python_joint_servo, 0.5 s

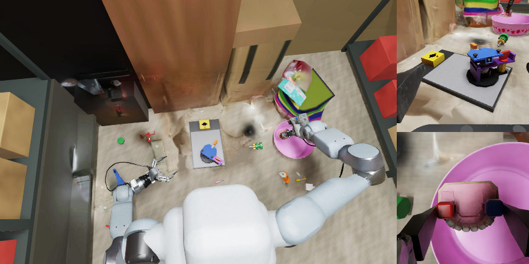R joints 14 26 -99 67 94 -20 -12, 470 -511 143, 30 9 -95, 20 -98 -2, 67. L joints 81 -62 -31 -74 -22 -30 64, 345 168 204, 49 -86 -15, -87 -50 0, 101. Camera 51 38 1493, 34 -2 -94, -11 -99 -1
right.servo_j([0.249, 0.461, -1.736, 1.170, 1.634, -0.351, -0.204])
right.gripper.move(0.067)
left.servo_j([1.417, -1.085, -0.545, -1.294, -0.384, -0.518, 1.121])
left.gripper.move(0.101)

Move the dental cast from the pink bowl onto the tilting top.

right.servo_j([0.276, 0.784, -1.773, 1.118, 1.219, -0.060, -0.445])
right.gripper.move(0.052)
